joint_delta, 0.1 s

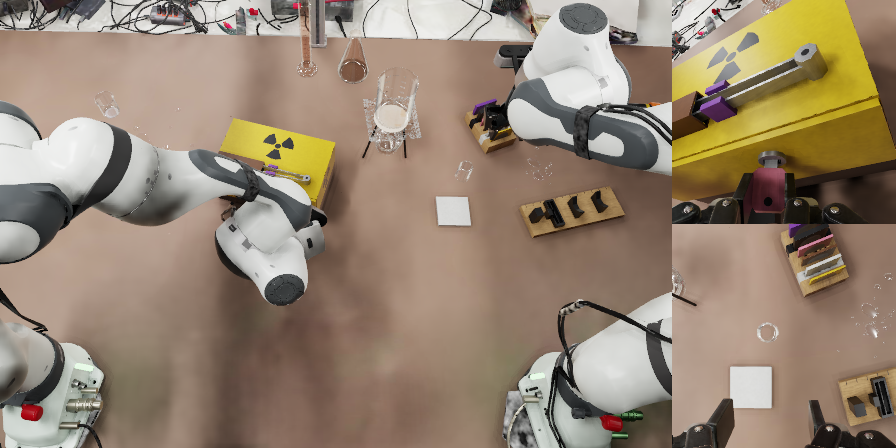R joints 32 -14 -15 -139 -7 132 19, 466 -395 271, 10 0 -99, 2 -100 0, 57. L joints -44 25 -23 -128 86 121 -106, 366 92 104, 77 14 -62, -24 -84 -49, 25. Camera -198 -30 1184, 44 -1 -90, 2 -100 2

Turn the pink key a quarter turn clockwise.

R500500500500500500500499 L468561507573467404580475
